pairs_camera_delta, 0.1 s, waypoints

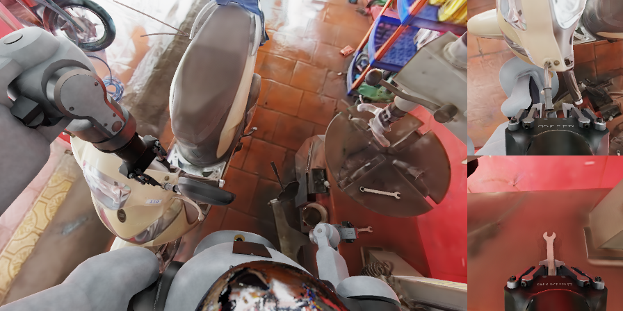R 582 354 1076, 76 15 63, 6 95 -30, 11. L -164 50 533, 18 47 86, 50 -80 33, 37. Camera 962, 0 -36 -93

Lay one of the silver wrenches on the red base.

R: position x=+5 y=-2 z=+14 rotation rx=+0.3 ry=+0.2 rz=+0.0 grip=-11 | L: position x=+0 y=+0 z=+0 rotation rx=-0.4 ry=-0.2 rz=-0.2 grip=+1
